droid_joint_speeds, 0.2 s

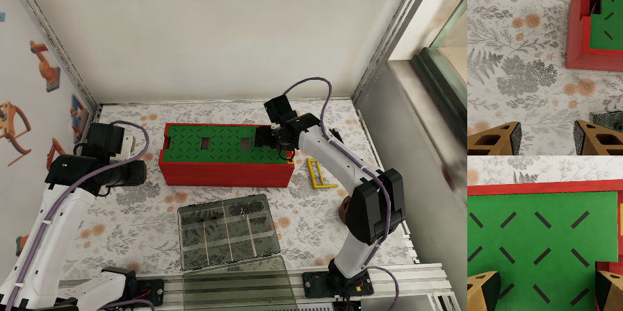R joints 24 102 88 -46 6 28, 414 -138 160, 49 10 -87, -5 -99 -14, 69. L joints -12 68 76 -70 -7 -9, 268 269 238, 48 0 -87, 0 -100 0, 40. Camera -102 16 879, 54 -3 -84, -5 -100 1

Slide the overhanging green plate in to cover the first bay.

[0.05, 0.05, 0.07, -0.02, 0.03, 0.06, 0.25, 0.00, 0.00, 0.00, 0.00, 0.00, 0.00, 0.57]
